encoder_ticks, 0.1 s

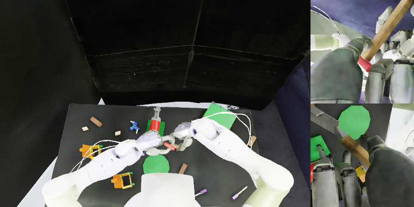R joints 93 -50 -9 95 -93 35 13, 416 -92 185, -38 15 -91, -79 -57 24, 33, tips -42 -82 196, -38 -121 194, -18 -81 94, 4 -77 91, 19 -89 78. L joints 62 -44 10 102 -86 -16 16, 390 -57 260, -17 -88 -45, 83 -37 42, 13, tips -39 90 190, -38 112 191, -19 77 97, 5 76 97, 19 85 80. Camera 75 38 1285, 47 -2 -88, -2 -100 1
3108,1481,1945,3128,990,2441,2201,33,-42,-82,196,-38,-121,194,-18,-81,94,4,-77,91,19,-89,78,2748,1543,2162,3211,1074,1871,2235,13,-39,90,190,-38,112,191,-19,77,97,5,76,97,19,85,80

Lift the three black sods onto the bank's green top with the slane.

3104,1480,1943,3132,988,2436,2198,35,-42,-82,196,-38,-120,194,-18,-81,94,4,-77,91,19,-89,78,2748,1543,2162,3211,1074,1871,2235,0,-39,90,190,-38,112,191,-19,77,97,5,76,97,19,85,80
